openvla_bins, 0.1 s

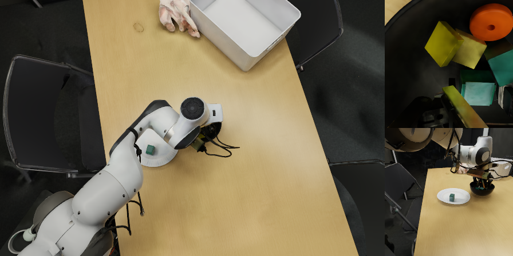R 43 -30 1082, 12 8 99, -75 -64 14, 48. Camera 1078, 0 -22 -98

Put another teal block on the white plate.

128 128 128 128 128 128 138
